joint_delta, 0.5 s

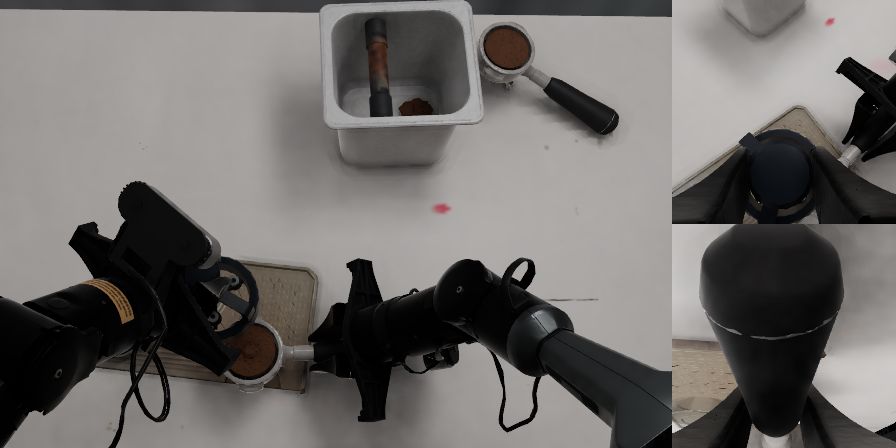R joints 31 110 -57 61 38 70, 267 -1 49, -4 63 -77, -100 -3 2, 25. L joints -30 80 -61 -10 42 19, 302 104 236, 47 -37 -80, -67 -74 -5, 33. Camera 100 -9 899, 35 -1 -94, -3 -100 0

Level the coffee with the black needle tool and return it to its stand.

R500500500500500500475 L623590537346423723467
